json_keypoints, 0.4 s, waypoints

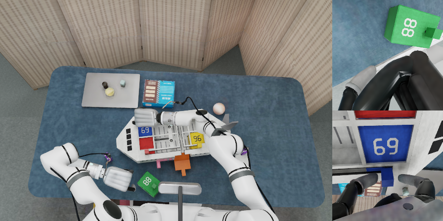R 448 158 151, 33 13 -94, -16 98 8, 33, tips 3 96 124, -8 127 146, -14 80 85, -30 80 74, -46 82 67. L 155 210 132, -11 -23 -97, -40 -88 26, 35, tips 9 94 126, 27 125 146, 22 86 74, 40 82 70, 57 84 61. Camera -16 50 1337, 40 0 -92, 3 -100 1
{"right": {"points": [408.2, 142.2, 263.6, 452.1, 131.4, 149.3, 443.6, 183.7, 153.4], "thumb": [2.6, 96.4, 123.9], "index": [-7.5, 126.7, 146.4], "middle": [-13.5, 80.4, 85.3], "ring": [-29.9, 80.4, 74.1], "little": [-46.5, 82.0, 66.7]}, "left": {"points": [168.3, 237.8, 248.2, 144.0, 185.3, 139.5, 165.9, 234.0, 125.2], "thumb": [8.6, 93.8, 125.6], "index": [27.4, 125.2, 145.6], "middle": [21.6, 86.2, 73.6], "ring": [40.4, 81.8, 69.7], "little": [56.8, 83.6, 61.4]}}

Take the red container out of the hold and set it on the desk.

{"right": {"points": [392.6, 91.7, 311.5, 436.8, 77.0, 196.9, 427.3, 136.3, 201.5], "thumb": [2.6, 96.8, 123.4], "index": [-7.5, 126.0, 146.3]}, "left": {"points": [223.9, 212.9, 264.3, 184.5, 162.2, 158.6, 198.3, 218.9, 143.4], "thumb": [8.5, 94.0, 125.3], "index": [27.4, 124.6, 145.4], "ring": [40.4, 81.7, 69.7], "little": [56.8, 83.6, 61.5]}}
